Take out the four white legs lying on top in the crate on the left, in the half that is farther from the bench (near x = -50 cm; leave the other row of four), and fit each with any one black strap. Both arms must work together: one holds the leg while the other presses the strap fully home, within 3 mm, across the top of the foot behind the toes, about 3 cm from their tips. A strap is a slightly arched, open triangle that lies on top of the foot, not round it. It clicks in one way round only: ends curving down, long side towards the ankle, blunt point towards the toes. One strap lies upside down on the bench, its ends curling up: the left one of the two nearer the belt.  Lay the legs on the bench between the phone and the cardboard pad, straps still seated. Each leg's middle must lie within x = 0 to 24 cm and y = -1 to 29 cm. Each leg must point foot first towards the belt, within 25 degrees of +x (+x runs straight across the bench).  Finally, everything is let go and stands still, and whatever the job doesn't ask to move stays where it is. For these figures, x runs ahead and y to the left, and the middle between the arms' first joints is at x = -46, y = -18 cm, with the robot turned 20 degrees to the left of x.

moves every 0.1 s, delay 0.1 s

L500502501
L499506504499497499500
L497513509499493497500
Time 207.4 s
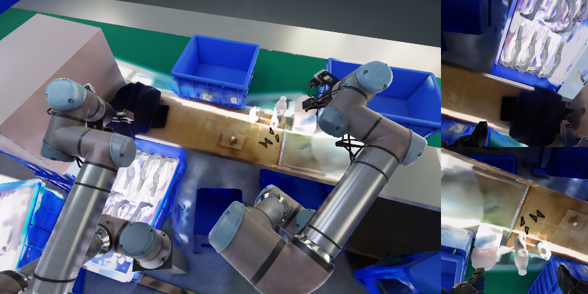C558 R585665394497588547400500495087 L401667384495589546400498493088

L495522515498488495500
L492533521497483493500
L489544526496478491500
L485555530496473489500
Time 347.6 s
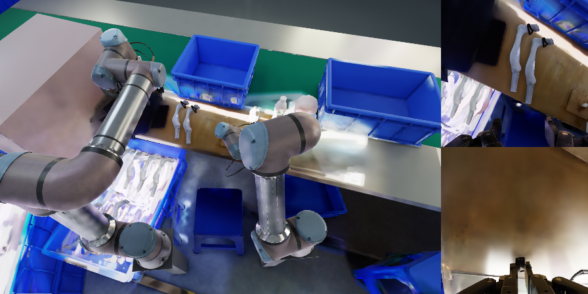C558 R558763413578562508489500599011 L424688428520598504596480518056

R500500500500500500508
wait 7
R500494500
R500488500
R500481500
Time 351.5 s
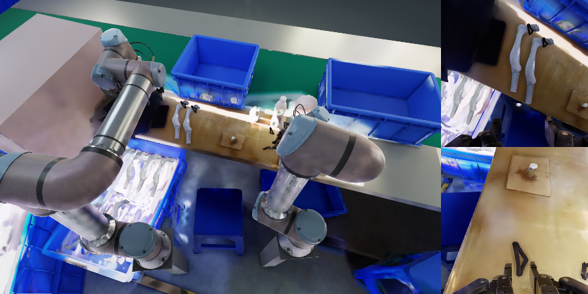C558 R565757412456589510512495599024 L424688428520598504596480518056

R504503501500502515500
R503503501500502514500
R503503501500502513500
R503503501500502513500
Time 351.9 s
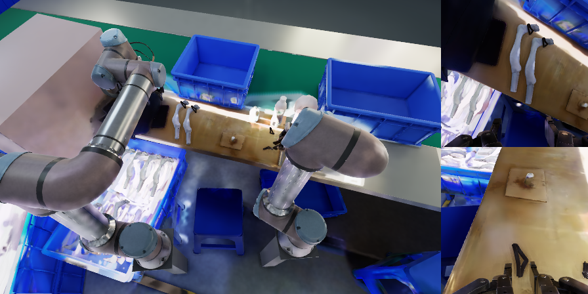C558 R566757412443582511514497599024 L424688428520598504596480518056

R503503501500502512500
R503503501500502512500
R502502501500501510500
R502502501500501510500
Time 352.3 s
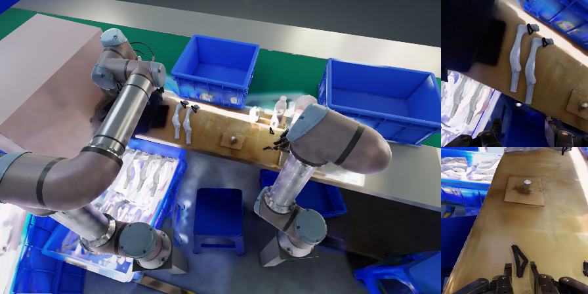C558 R567758412435575512516498599024 L424688428520598504596480518056

R502502500500501510500
R503502500500501510500
R503503500500501511500
R503503501500501511500
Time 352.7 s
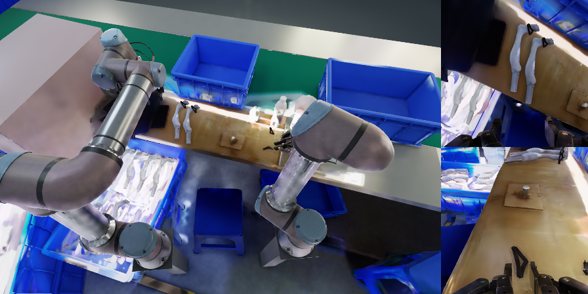C558 R567758412429570513517499599024 L424688428520598504596480518056

R502503501500501510500
R502502501500501507500
R501501501500501504500
hold
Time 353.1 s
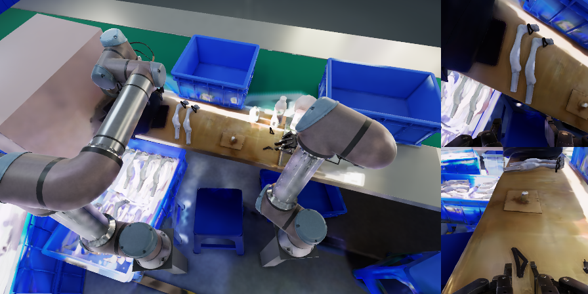C558 R567759412424564514518500598024 L424688428520598504596480518056

hold
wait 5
L497504501
L487516504
L471536507
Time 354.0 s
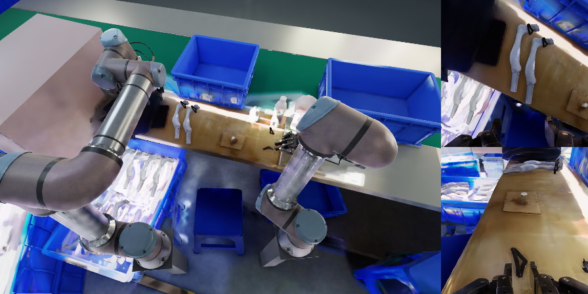C558 R568759412423563514518500598024 L424688428520598504596480518056

L450560509
L429585507500500501500
L409608500
L424590498
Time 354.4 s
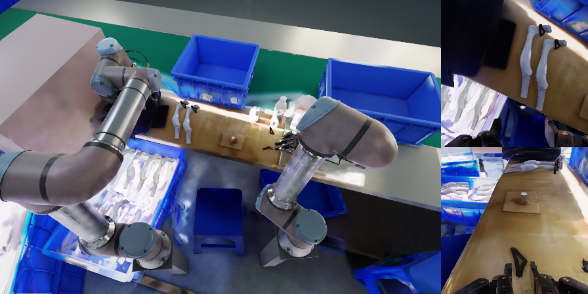C558 R568759412423563514518500598024 L414701430520598504596480518056

L411604486
L434577486
L418596472499500501500
L405615452
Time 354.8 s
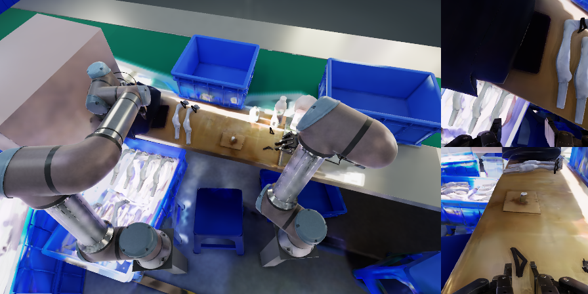C558 R568759412424563514518500598024 L394724429519598504596481518056

L421596457
L411612435
L435582448
L428597425
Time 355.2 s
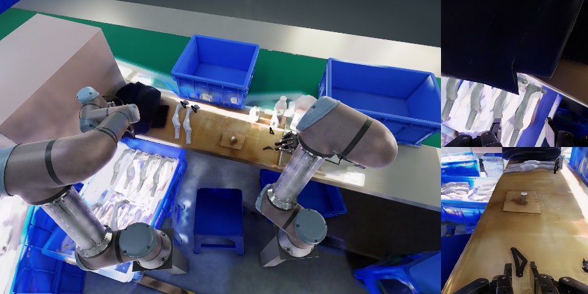C558 R568759412424563514518500598024 L376745422518598504597481518056

L447573440
L441589415
L457567432
L454580408
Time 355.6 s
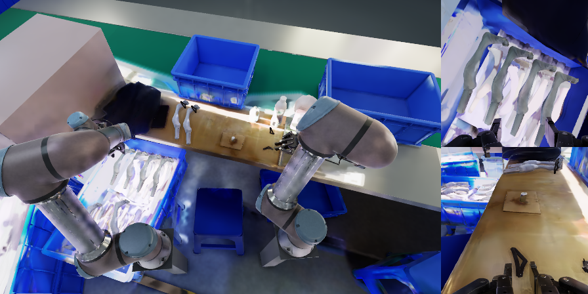C558 R568759412424563514518500598024 L358768404518598504597481518056

L458587387
L468571404
L474573389
L484569382500500499500
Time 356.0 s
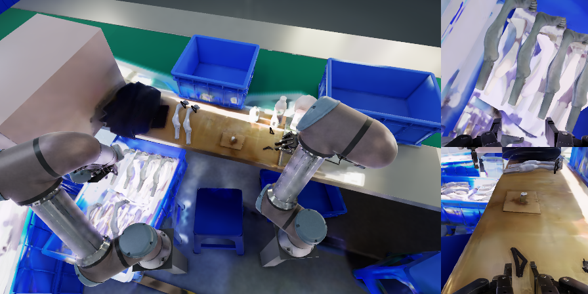C558 R568759412424563514518500598024 L348785385518598504597481518056

L491553405
L498551401
L506544404500500498500
L511540407
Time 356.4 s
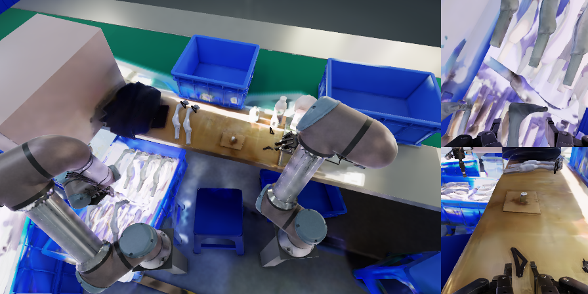C558 R568759412424563514518500598024 L343802357519598504596481518056

L513533417
L513524437
L509515458
L506508476
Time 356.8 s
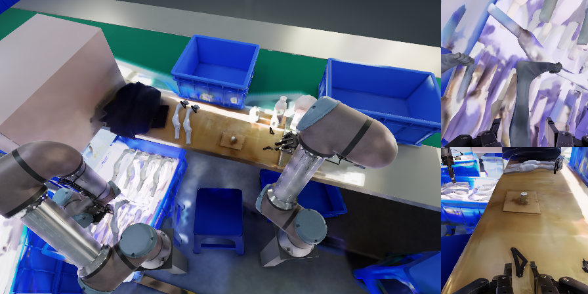C558 R568759412424563514518500598024 L344810338520598504596480518056

L504504487
L502502493
L501501496
L501501498
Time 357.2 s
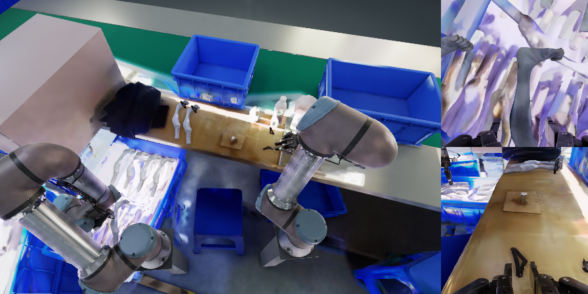C558 R568759412424563514518500598024 L345811333520598504596479518056

hold
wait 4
L501506501500499501500
L502511501499499502500
L504517501498498502500
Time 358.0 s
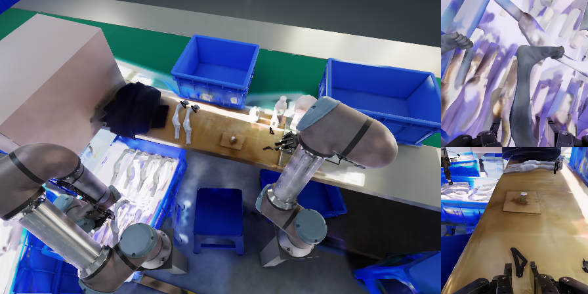C558 R568759412424563514518500598024 L346812333520598504596480518056

L504515500498498502500
L504517500
L504518500
L503518501
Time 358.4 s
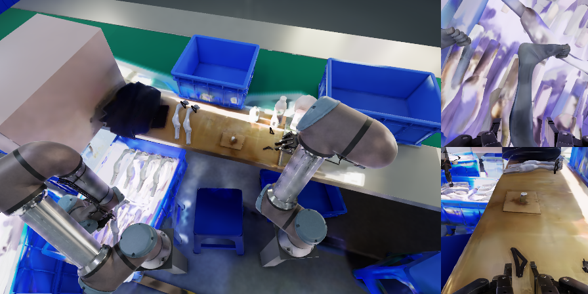C558 R568759412424563514518500598024 L346815333519598503596481520056

L504519501
L503520501
L503519502
L502518502
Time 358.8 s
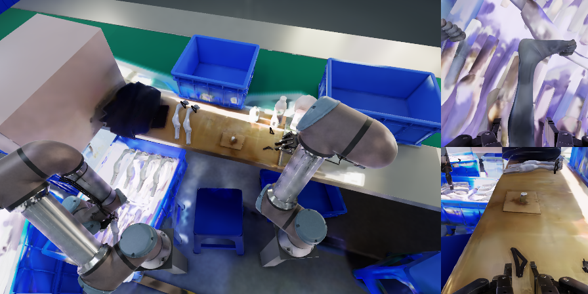C558 R568759412424563514518500598024 L348820333518598502596482520056

L502513501
L501508501
L500504501
L500502501
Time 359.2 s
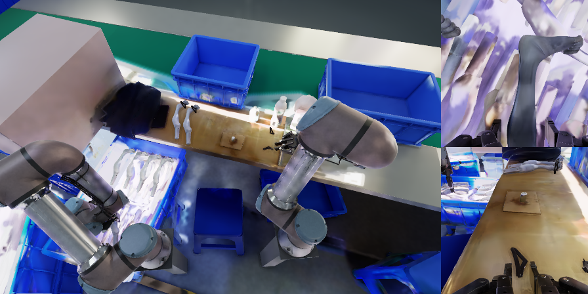C558 R568759412424563514518500598024 L348823333518598502596482520056

L499501501500500500464
L499500501500500500464
L499500501500500500464
hold
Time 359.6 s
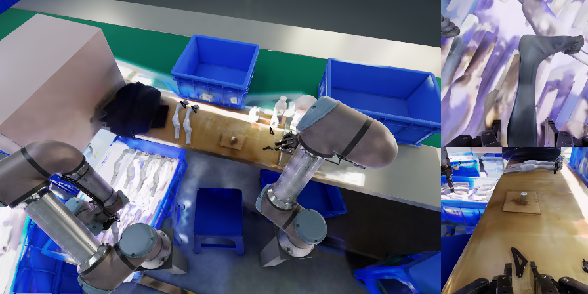C558 R568759412424563514518500598024 L348824333518598502596482520051

L500500501500500500473
L500500501500500500484
L500500500500500500483
L500500500500500500483
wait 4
L500477501
L500454501
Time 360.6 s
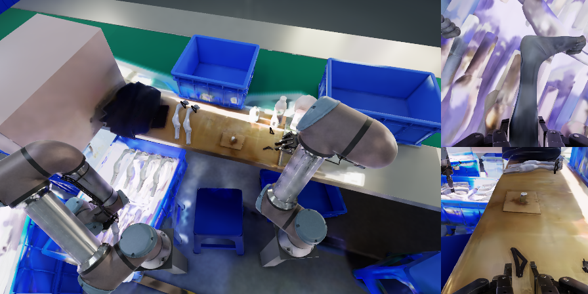C558 R568759412424563514518500598024 L348824333518598502596482520036

L500431501
L501417500
L514413507495496496490
L526413514490492492490
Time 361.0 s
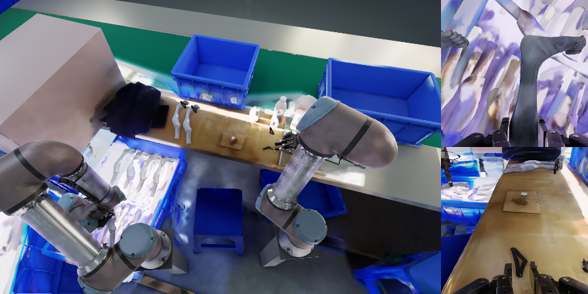C558 R568759412424563514518500598024 L348810334518598502596482520036

L526435513490492493490
L534436518486490490490
L538435521484488489490
L543429526482486487490
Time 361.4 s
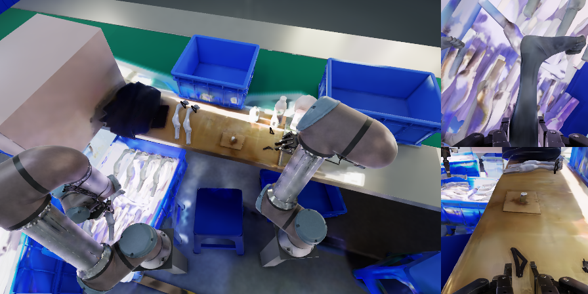C558 R568759412424563514518500598024 L354793337524597495593478528036

L535442521485489490490
L538438522484488489490
L540435524483487488490
L544429527481485487490
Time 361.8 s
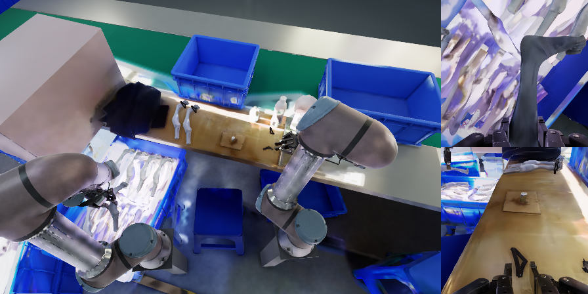C558 R568759412424563514518500598024 L363778342534593484588475541036

L536442522485488490490
L538439523484488489490
L540435524484487488490
L532448519487490491490
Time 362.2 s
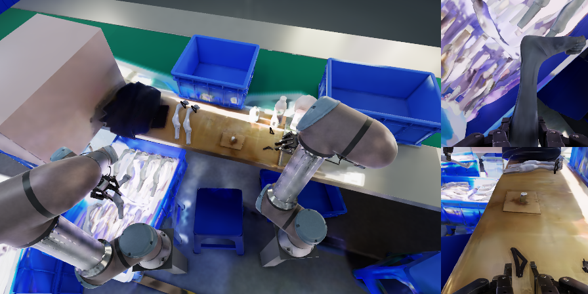C558 R568759412424563514518500598024 L373763347545586476580474554036

L523462514491492493490
L514477508494495496490
L507488504497498498490
L503494502
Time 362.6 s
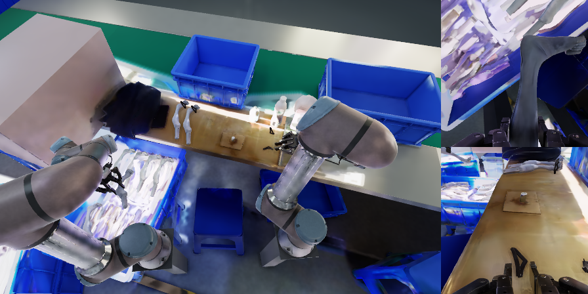C558 R568759412424563514518500598024 L379753351552581471574475562036

L501497501
hold
hold
hold
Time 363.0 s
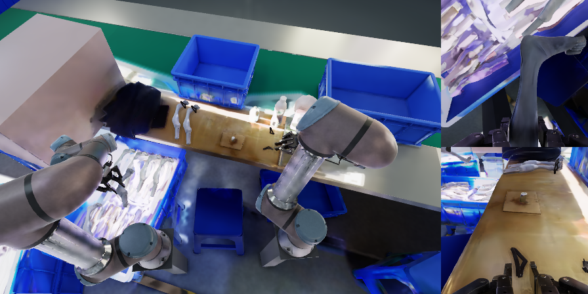C558 R568759412424563514518500598024 L380752351552580470574475563036

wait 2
L501500504
L506497517500498500490
L515493537500496500490
L528487562499494500490
L543482585498492499490
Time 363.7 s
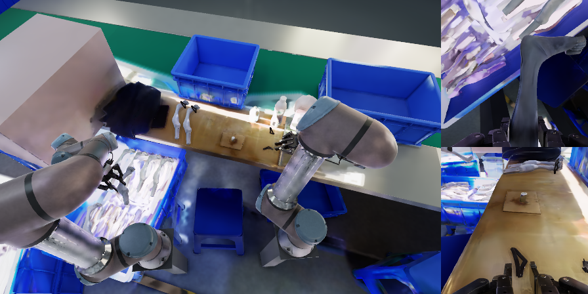C558 R568759412424563514518500598024 L381751355553580472573475563036

L562475605497491498490
L553479586498492498490
L570474595497492497490
L589469600495491495490
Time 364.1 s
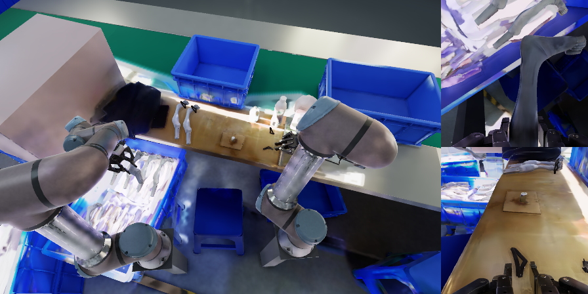C558 R568759412424563514518500598024 L391747374555579474569475568036

L575474580496493496490
L596468587494492494490
L616462588492493493490
L597469569493494494490
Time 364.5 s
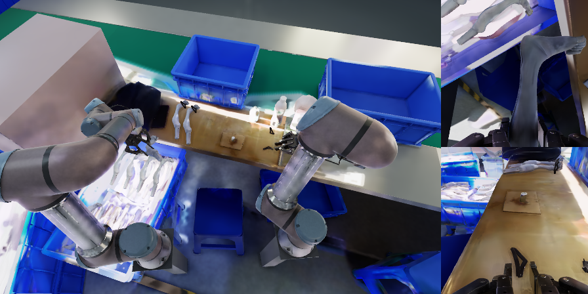C558 R568759412424563514518500598024 L413739397559576475563475574036

L618463569490494492490
L589473548492496494490
L609467548490496493490
L624461544488497492490
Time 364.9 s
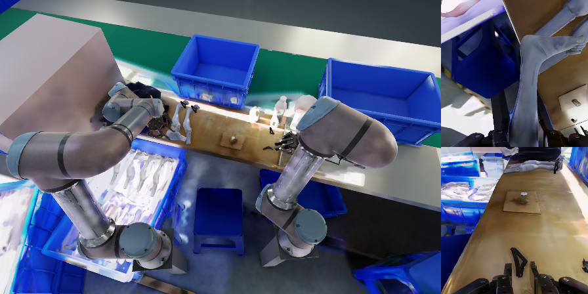C558 R568759412424563514518500598024 L439731413565571473558477578036

L603468534490498494490
L614464529488498493490
L615464521488499494490
L616464515487499494490
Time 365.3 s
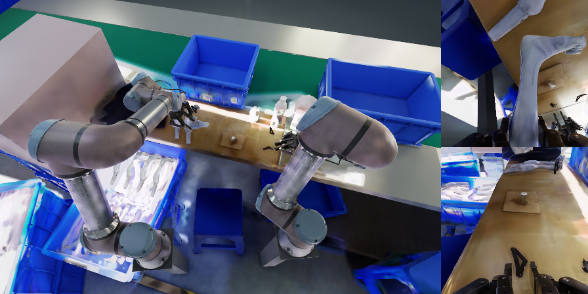C558 R568759412424563514518500598024 L466722421569565469555481581036

L606467509488500494490
L583475504490500496490
L555483502493500497490
L532491500496500498490
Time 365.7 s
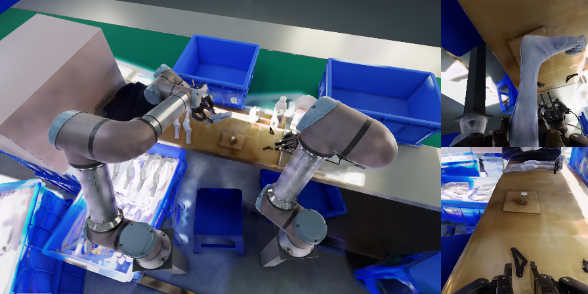C558 R568759412424563514518500598024 L491714423572559463554486583036

L517496500
L508499500
L504500500
L502501500
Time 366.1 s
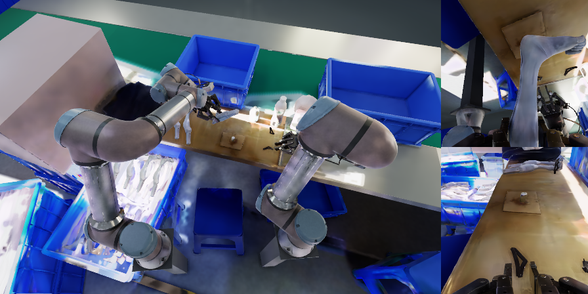C558 R568759412424563514518500598024 L496712423573557462554488583036

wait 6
R499501500
hold
R498501500
R497502500
R496502500
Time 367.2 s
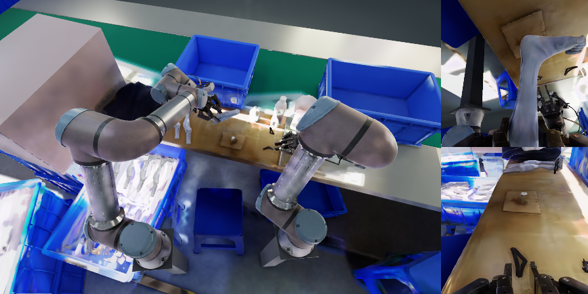C558 R567759412424563514518500598024 L497713423573557461554488583036

R495502501
R495502501
R495502501
R496502500
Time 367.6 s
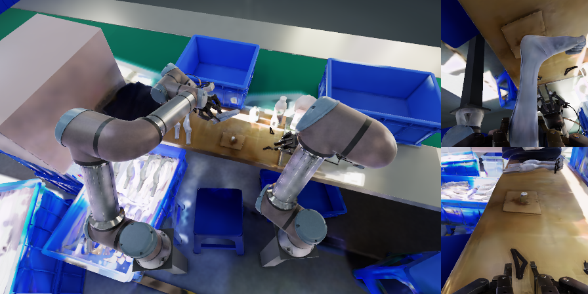C558 R567759412424563514518500598024 L497713423573557461554488583036

R496502500
R496502500
R496502500
R496502501
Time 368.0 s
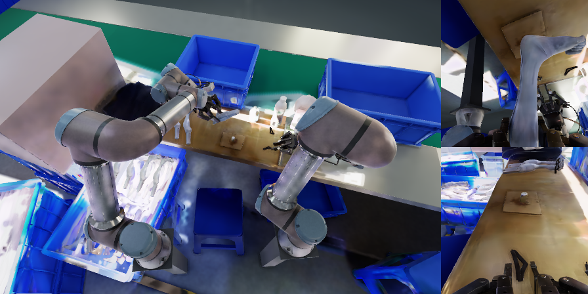C558 R566760412424563514518500598024 L497713423573557461554488583036

R496502501
R496502501500501501500
R495502500
R495502500
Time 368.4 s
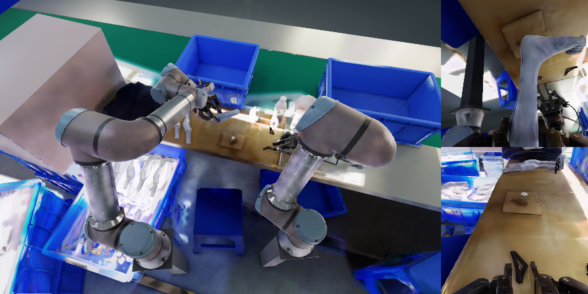C558 R565760413424563514518500598024 L497713423573557461554488583036

R495502500
R496502500
R496502501
R497503501
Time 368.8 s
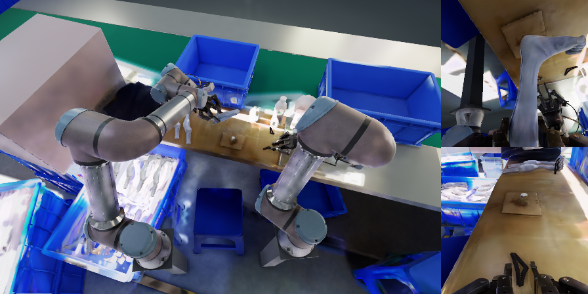C558 R564760413423563515519500598024 L497713423573557461554488583036

R497503501
R497504500
R497504500
R498504500
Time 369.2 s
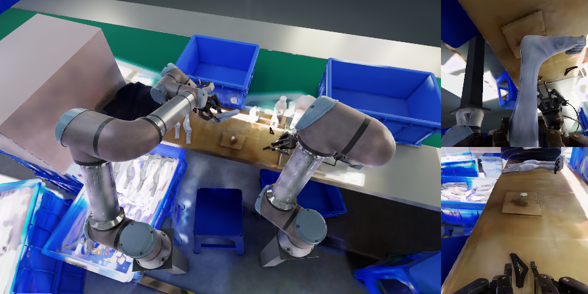C558 R563761413423563515519500598024 L497713423573557461554488583036

R498504500
R498504500
R498504500
R498504500
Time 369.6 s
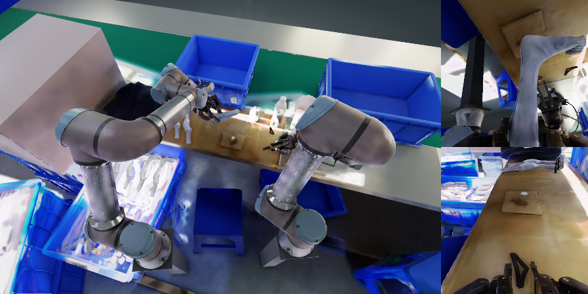C558 R563762413423563515519500598024 L497713423573557461554488583036

R498504500
R498505500
R498505500
R499505500
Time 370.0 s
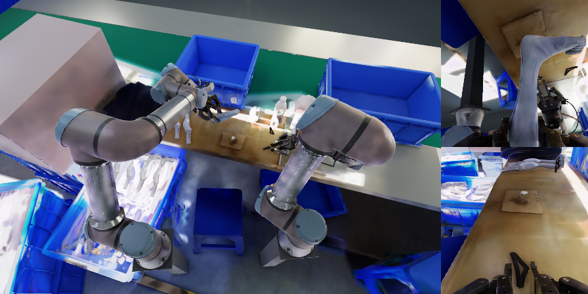C558 R563763413423563515519500598024 L497713423573557461554488583036

R499505500
R499505500
R499505500
R499503500
